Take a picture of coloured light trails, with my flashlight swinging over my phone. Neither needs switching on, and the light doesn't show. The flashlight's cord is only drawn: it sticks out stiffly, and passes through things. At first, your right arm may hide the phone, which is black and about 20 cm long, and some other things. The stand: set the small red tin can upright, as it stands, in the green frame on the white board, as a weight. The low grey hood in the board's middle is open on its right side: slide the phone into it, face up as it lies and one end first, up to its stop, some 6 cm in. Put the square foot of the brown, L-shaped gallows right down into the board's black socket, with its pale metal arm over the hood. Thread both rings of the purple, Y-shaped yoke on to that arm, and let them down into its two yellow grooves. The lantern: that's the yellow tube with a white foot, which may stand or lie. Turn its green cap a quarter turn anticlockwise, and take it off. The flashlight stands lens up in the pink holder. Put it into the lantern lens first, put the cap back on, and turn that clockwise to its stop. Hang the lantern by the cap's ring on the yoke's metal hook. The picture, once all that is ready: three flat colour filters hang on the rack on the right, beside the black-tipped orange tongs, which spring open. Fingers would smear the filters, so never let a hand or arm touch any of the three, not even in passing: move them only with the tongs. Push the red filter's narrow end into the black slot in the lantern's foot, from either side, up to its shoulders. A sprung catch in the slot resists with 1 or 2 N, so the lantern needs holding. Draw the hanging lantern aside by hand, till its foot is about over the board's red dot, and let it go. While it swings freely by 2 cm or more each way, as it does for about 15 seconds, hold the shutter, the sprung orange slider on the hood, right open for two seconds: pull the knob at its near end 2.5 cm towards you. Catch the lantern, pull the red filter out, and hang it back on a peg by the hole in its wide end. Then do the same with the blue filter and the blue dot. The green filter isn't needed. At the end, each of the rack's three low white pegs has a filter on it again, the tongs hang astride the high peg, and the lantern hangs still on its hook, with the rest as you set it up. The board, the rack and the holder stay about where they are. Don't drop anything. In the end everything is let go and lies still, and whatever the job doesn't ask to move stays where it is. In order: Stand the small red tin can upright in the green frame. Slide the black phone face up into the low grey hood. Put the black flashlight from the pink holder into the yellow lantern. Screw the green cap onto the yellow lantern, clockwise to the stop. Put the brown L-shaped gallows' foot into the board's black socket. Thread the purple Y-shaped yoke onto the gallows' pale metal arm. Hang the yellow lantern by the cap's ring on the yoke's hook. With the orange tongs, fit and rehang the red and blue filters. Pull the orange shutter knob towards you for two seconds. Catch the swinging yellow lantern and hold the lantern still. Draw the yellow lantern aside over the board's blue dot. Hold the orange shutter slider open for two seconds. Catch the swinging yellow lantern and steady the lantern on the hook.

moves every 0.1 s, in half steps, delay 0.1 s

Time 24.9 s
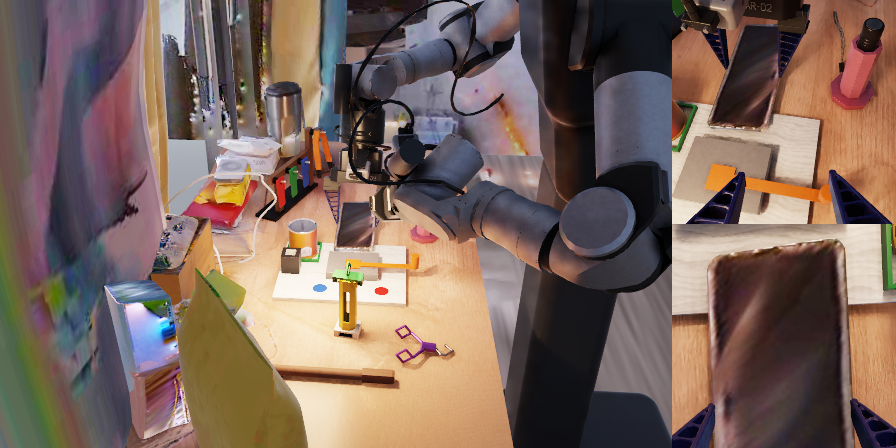C530 R509683562495593465401499511078e567603617 L527651520490557581599500512051e576600415

R501500475
R501500472e485496490
R501500465e483498489
R498498461
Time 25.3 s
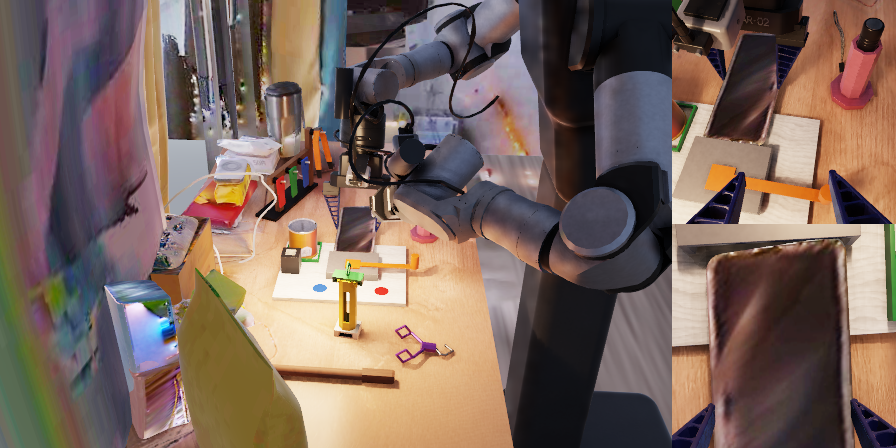C530 R509683557495594466401499511078e565604615 L527651520490557581599500512051e576600415

R499500457
R498500454496498500490
R500502455
R499502457
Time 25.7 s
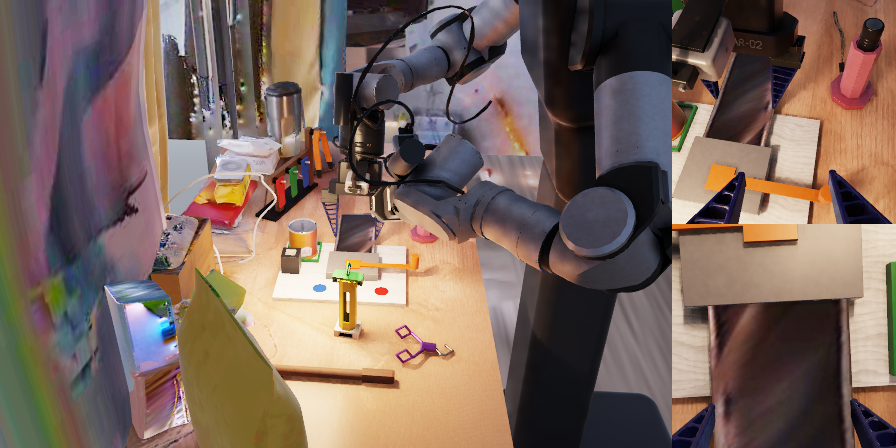C530 R508683549495593464401499510078e562605611 L527651520490557581599500512051e576600415

R499502464497500501490
R500502474
R500502481
R501500484
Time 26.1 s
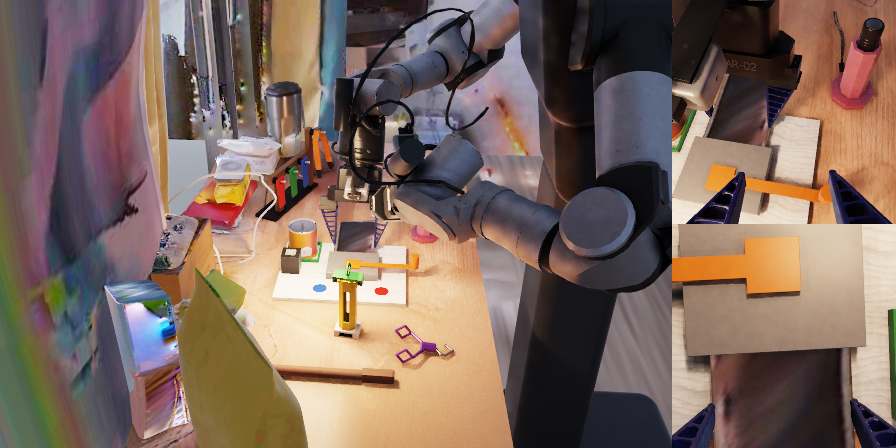C530 R508684543495593463401499510078e561606607 L527651520490557581599500512051e576600415

R501500491
R500502496
hold
hold
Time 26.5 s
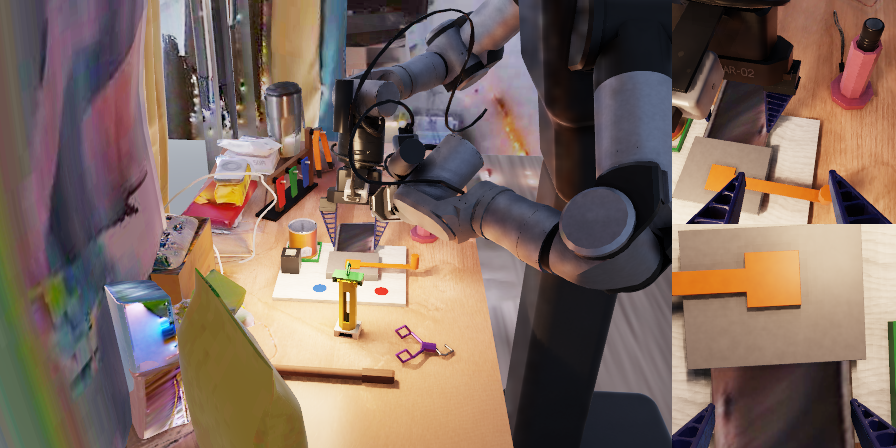C530 R508684542495593463401499510078e560606606 L527651520490557581599500512051e576600415

hold
R500500500500500500516 L508502514500502500500
R499500502500500500516 L516504527503504499500
R503474511500500500514 L535506557507506500500
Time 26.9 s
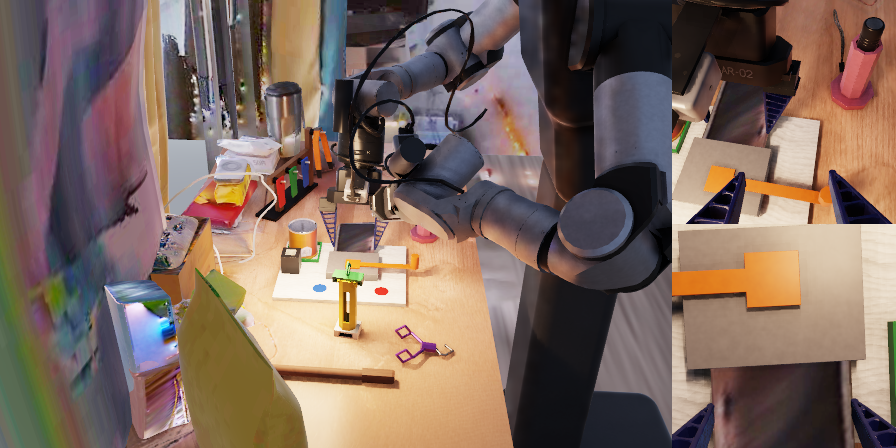C530 R508684542495593463401499510079e560606606 L527651521490558581599501511051e576601416

R503448521 L546510578509508501500
R502436520495510490500 L558508593512510500500
R503436514490518478500 L557510594512510500500
R500442507487528468494 L551510581511508497500
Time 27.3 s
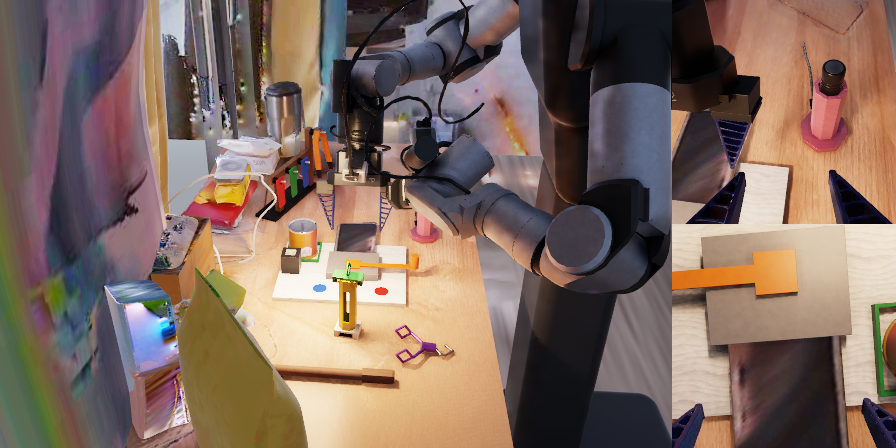C530 R509674545499592461401505515092e559603610 L537653538495552585600501505051e577609424

R499452502483538459494 L540508568508506498500
R501456498481540455492 L526508545504504500500
R501456498481540455495 L518504528
R501456498482540453494 L507504511
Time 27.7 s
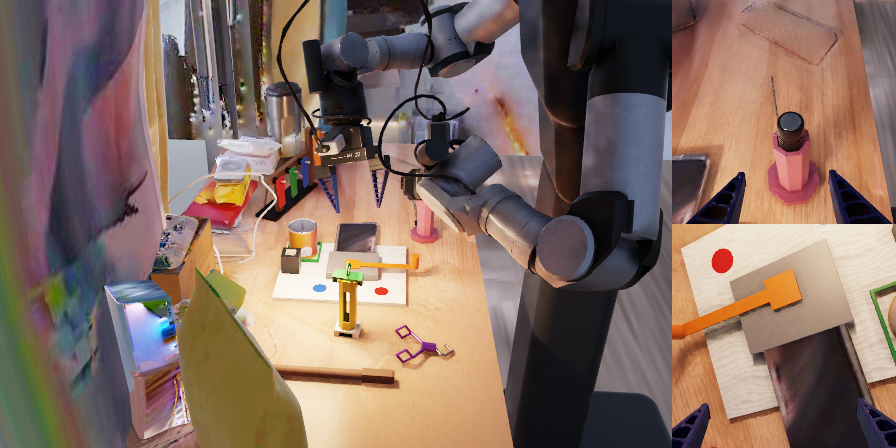C530 R509664545512586450411532534085e555600609 L544654550499548588600501501051e578615432

R500456496482540453500 L504502505
R500454496481540455493
R502454497481540455495
R501456498481538455493
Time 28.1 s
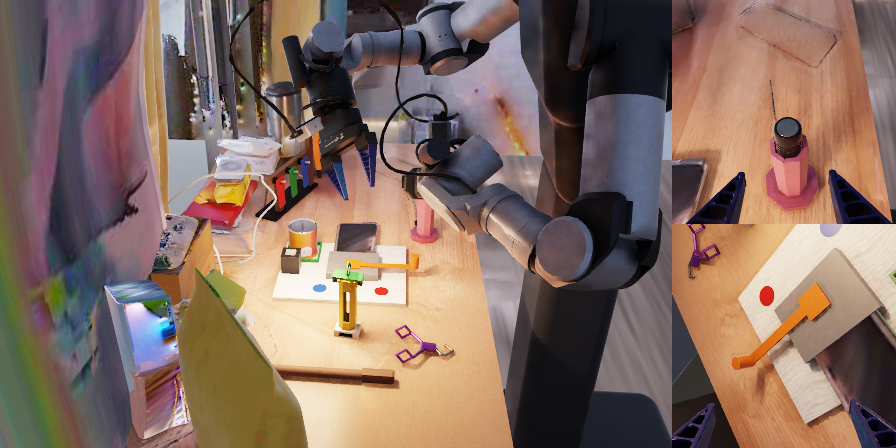C530 R510653544522570432445566551077e552598608 L544654551499547588600501501051e579616433

R502456497479538454495e501492513
R502456497480540452493e509496520
R502462504484538454500
R503460499481538455494
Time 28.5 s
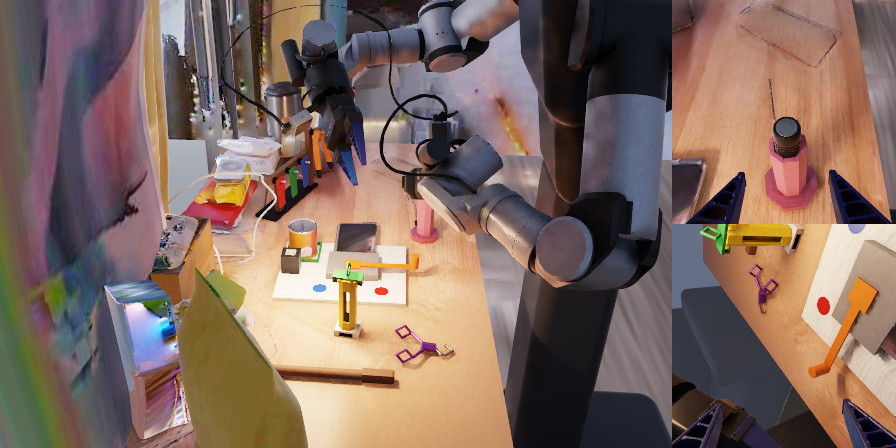C530 R510643543521552417485586550069e554598610 L544655551499547588600501501051e579616433

R502458501481540455500
R503458499481540455493
R504456500481538455495
R504456500481538455493e563518532
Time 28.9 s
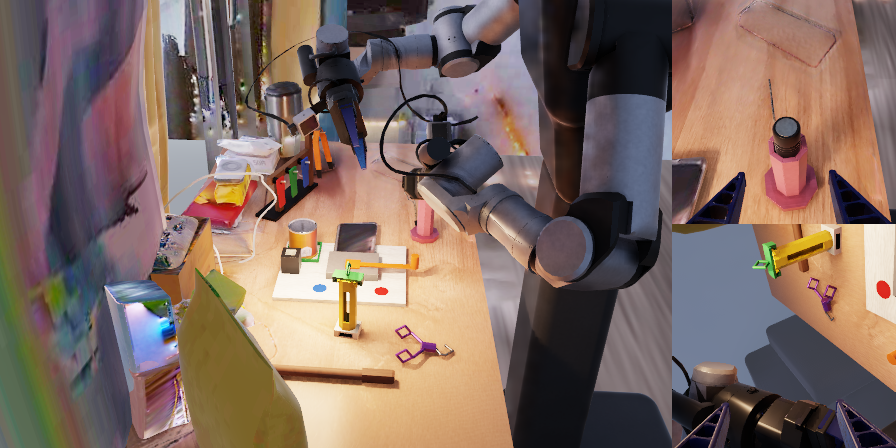C530 R510634542510534406528589535061e562602614 L544655551499547588600501501051e579616433

R503456499483538456495e570518532
R507460500483538456494
R507456500480538457500
R507462500482534461494
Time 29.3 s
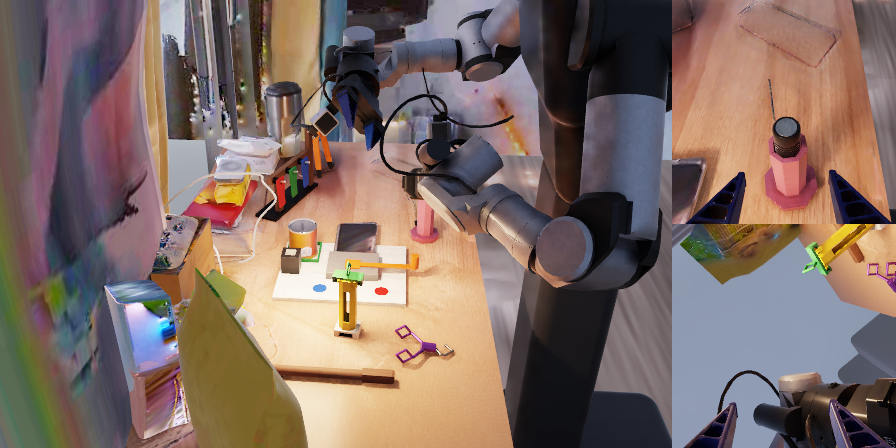C530 R509625542491521403564577510054e576606619 L544655551499547588600501501051e579616433

R506466499485530467500
R506476499490520478500
R506484501494512487500
R503492502497506493500
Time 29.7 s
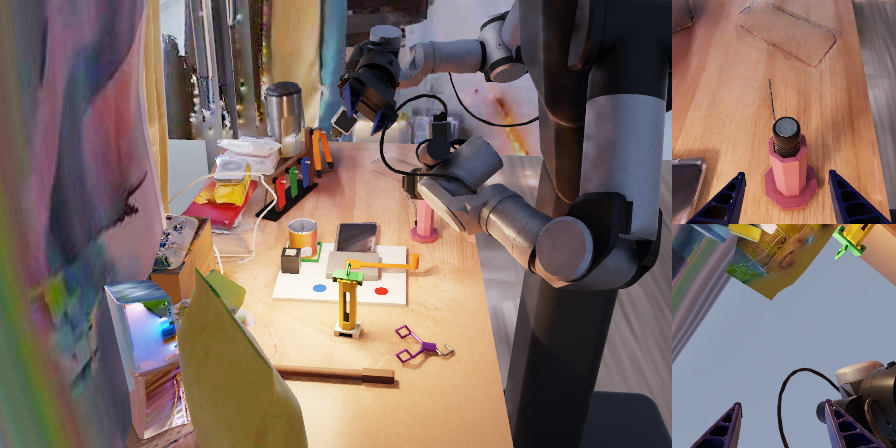C530 R510619542476516404578562490049e587607622 L544655551499547588600501501051e579616433

hold
hold
hold
L501512522501502498500
L502524546
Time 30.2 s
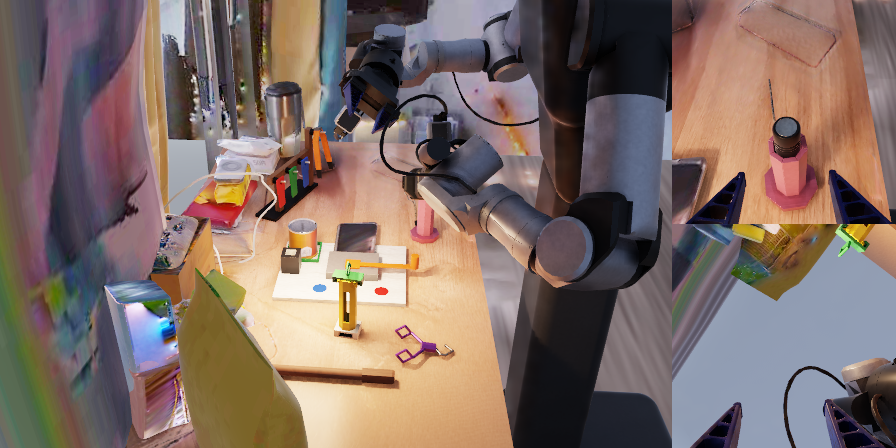C530 R510618542475515404579560489049e589607623 L544655551499547588600501501051e579616433

L500526549
L500524545
L497518531
L498510522
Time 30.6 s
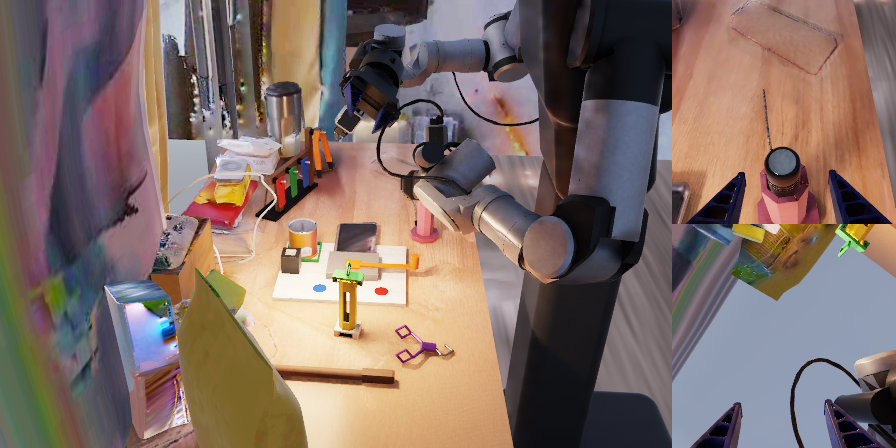C530 R510618542475515404579560489049e589607623 L545660560500547588600500500051e577620442

L496506510501500503460
L500500504502500501460
L500500500500500500463
L500500500500500500481
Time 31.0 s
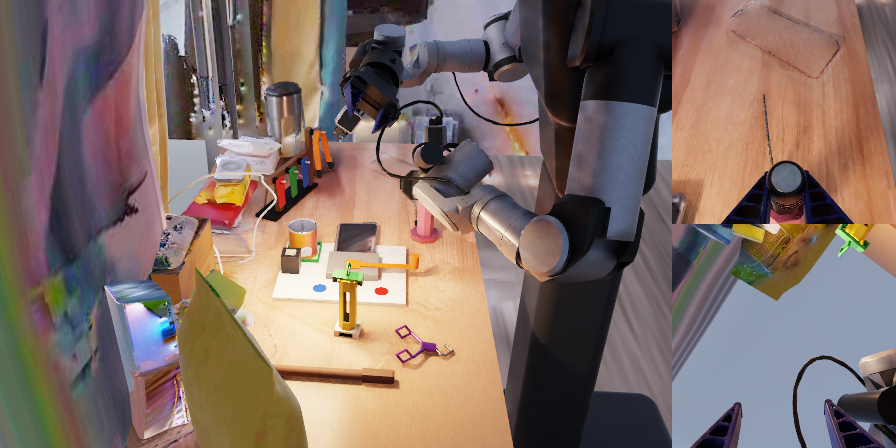C530 R510618542475515404579560489049e589607623 L545661563500547588600500500020e577621444

L500500500500500500481
L500500500500500500481
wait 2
L500490500
L500482500
L497458501
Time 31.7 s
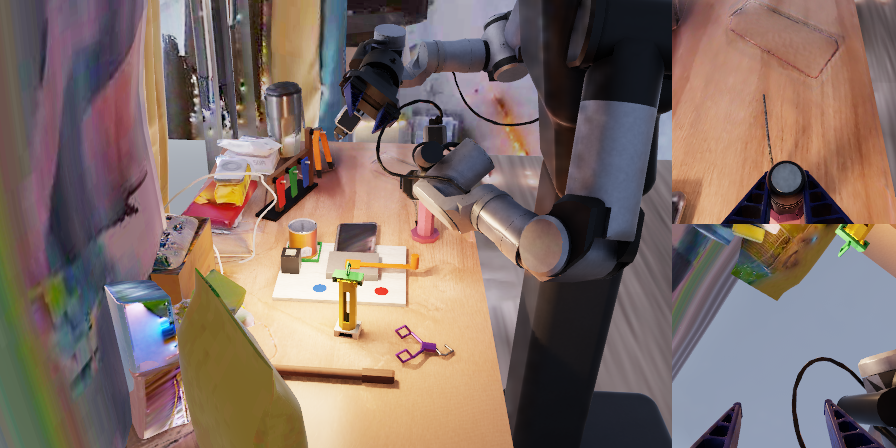C530 R510618542475515404579560489049e589607623 L545661563500547588600500500020e577621444

L497442501
L496434502
L497434501
L496428500
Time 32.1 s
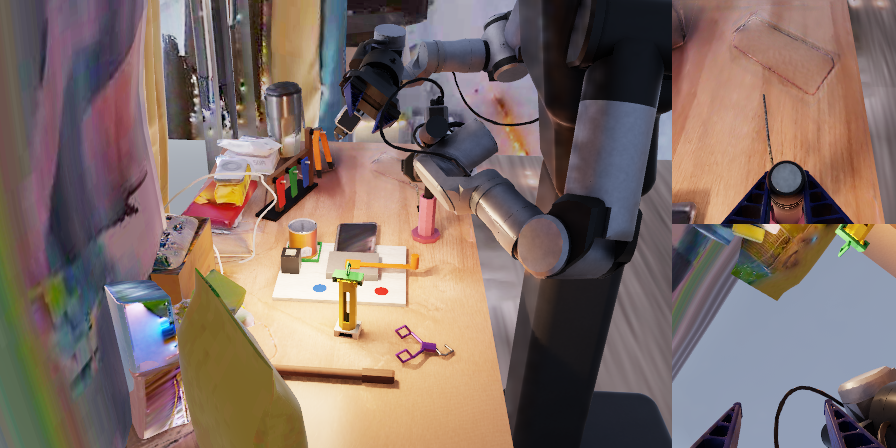C530 R510618542475515404579560489049e589607623 L545650563500547588600499500020e576620444

L496424500
L465442473503490480490
L437460449504480460490
L414480430502474452490
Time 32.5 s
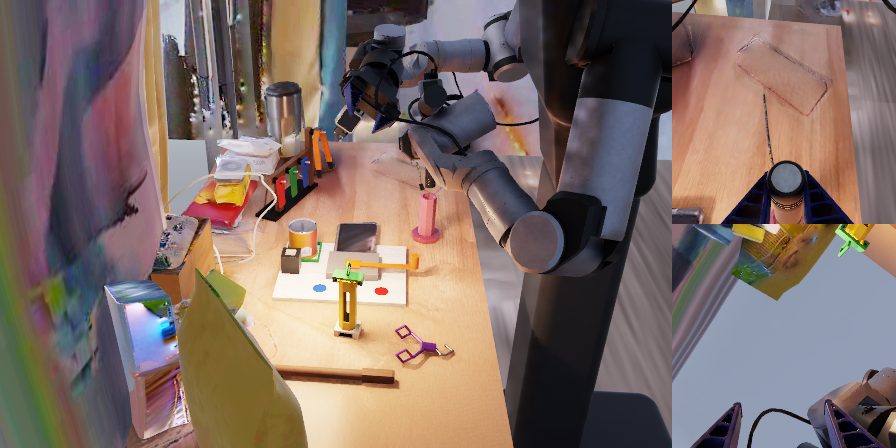C530 R510618542475515404579560489049e589607623 L544639561502546589600492502020e572619444

L413482427504474448490
L416488431502472447490
L425488439502472447490
L439490450503474446490e489494498
